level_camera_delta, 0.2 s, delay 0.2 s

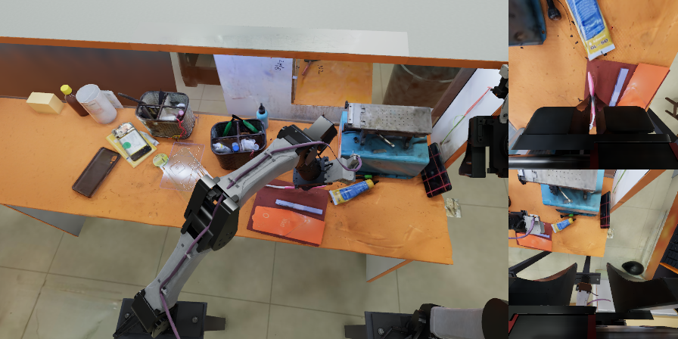R 377 535 261, 2 88 47, 100 -1 -4, 62. L 85 820 359, 35 94 -7, -12 -2 -99, 6. Camera 854, -8 89 46, 100 8 0

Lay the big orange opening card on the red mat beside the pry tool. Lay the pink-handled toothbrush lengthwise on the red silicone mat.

R500500500500500500499 L508502498500502496494
